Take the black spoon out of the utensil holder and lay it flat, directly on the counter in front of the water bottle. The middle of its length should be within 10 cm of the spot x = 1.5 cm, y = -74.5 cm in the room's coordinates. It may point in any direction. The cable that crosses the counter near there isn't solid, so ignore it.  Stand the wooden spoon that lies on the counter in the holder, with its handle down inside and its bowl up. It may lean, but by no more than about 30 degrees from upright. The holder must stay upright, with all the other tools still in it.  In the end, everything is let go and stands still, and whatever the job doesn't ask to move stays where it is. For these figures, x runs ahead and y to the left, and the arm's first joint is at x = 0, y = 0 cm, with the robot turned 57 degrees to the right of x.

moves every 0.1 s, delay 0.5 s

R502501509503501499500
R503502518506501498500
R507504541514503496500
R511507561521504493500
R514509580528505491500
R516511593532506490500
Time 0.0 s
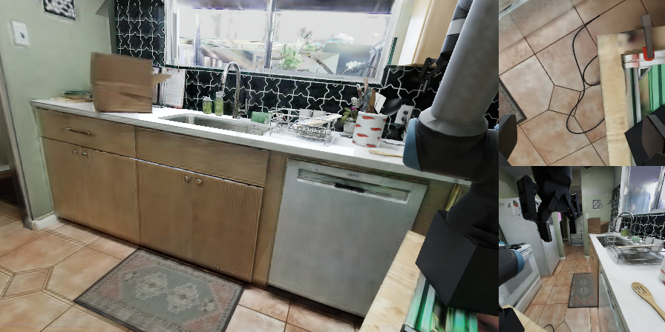C519 R651493447499600500565501424085

R517511600535507489500
R517511604536507489500
R517511605537507489500
R517511605537507489500
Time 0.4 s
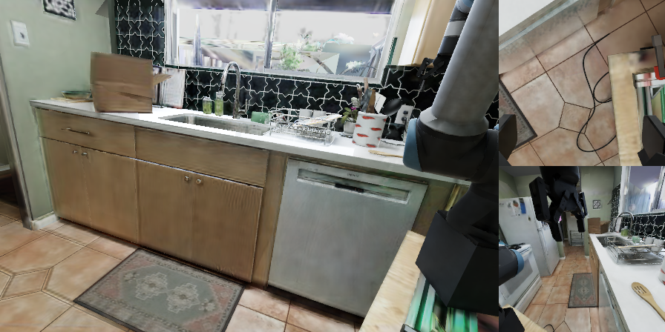C519 R655494460505599516563509423085

R517511605537507489500
R517512604537507489500
R517512604537507489500
R517512603537507489500
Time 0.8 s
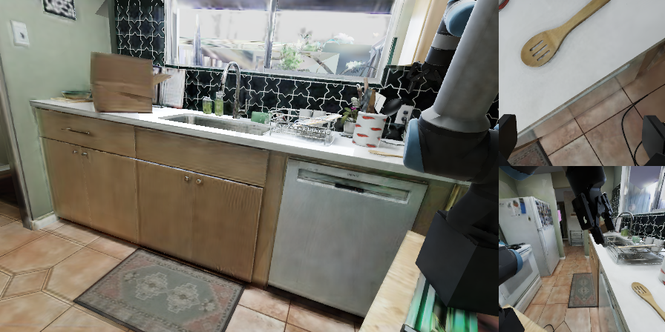C519 R659495483516590541560524424085

R518514599533507490500
R519516593530506491500
R519519578521504494500
R518521564514503496500
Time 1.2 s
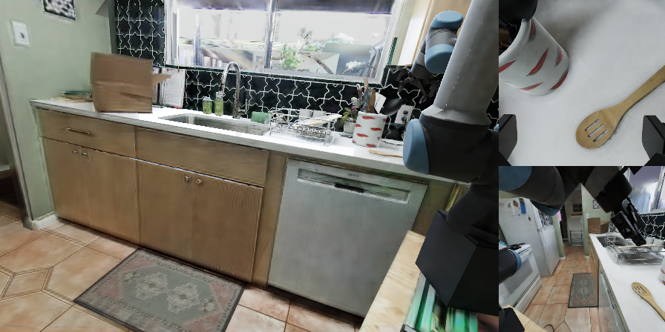C519 R665497509527571565559540430085

R514520546507501498500
R511517533503501499500
R507512521
R504508512
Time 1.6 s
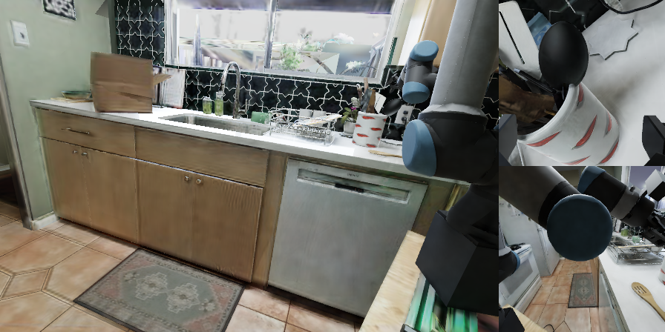C519 R670500532537548579560553440085

R502506506
R501504503
R500504501
R500503500
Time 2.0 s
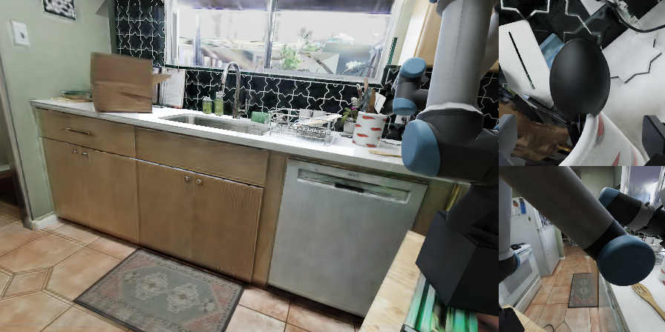C519 R674504543539542582561555443085

R500502500
hold
hold
hold
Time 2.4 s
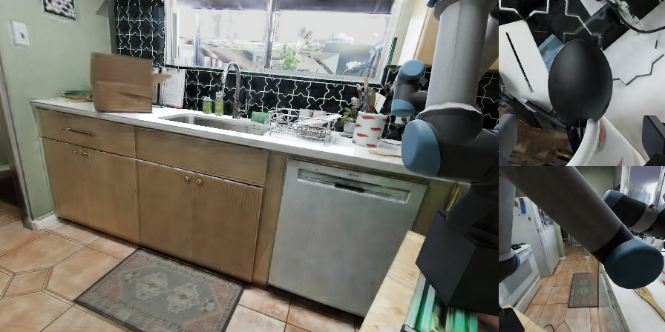C519 R675505545539542582561555443085

hold
R503501505
R506503510500498500500
R513506521
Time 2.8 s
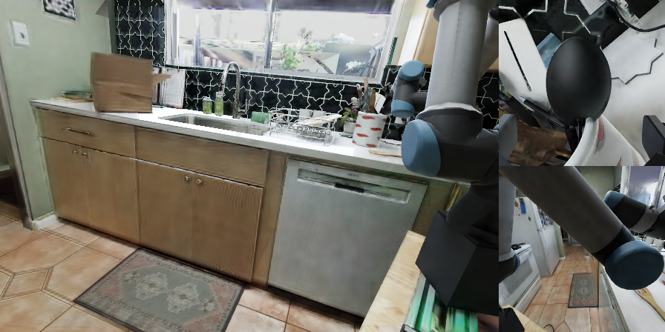C519 R675505545539543582560555442085

R519509530500496500500
R521512535500496500500
R521514537500497500500
R519515534
R516514530
R512511523
R509509517
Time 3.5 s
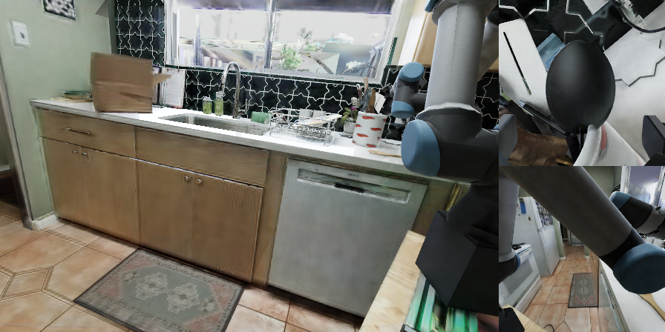C519 R678507551537542583562555444085

R506506511
R504504506
R503502503
R503502502
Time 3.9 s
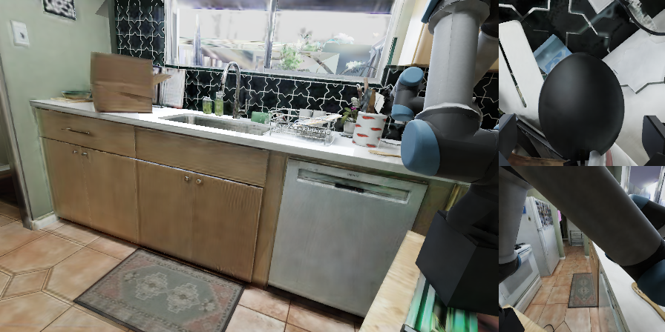C519 R682510558536542583562555445085

R502501501
R502501500
R502501500
hold
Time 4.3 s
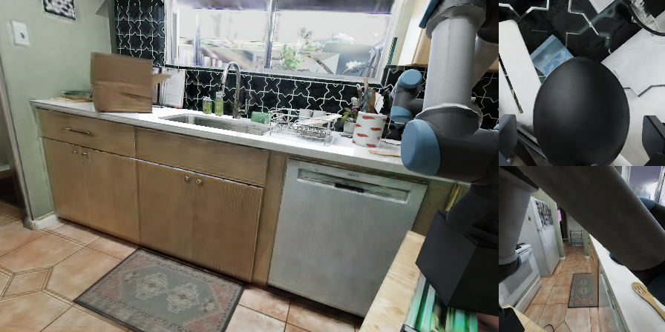C519 R683511560536542583562555445085

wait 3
R500500500500500500460
R499500500500500500460
R499500500500500500460
hold
R499500500500500500460
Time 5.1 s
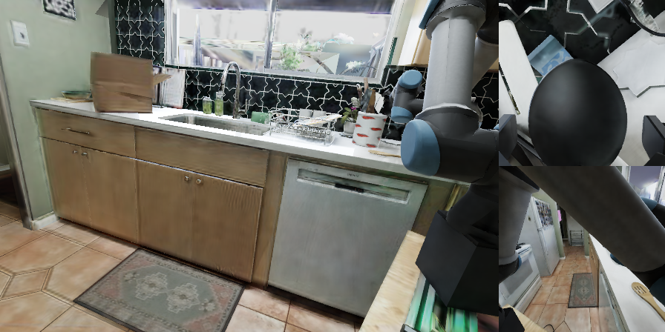C519 R684511561536542583563555445085

R500500500500500500460
R500500500500500500460
R500500500500500500460
R500500500500500500460
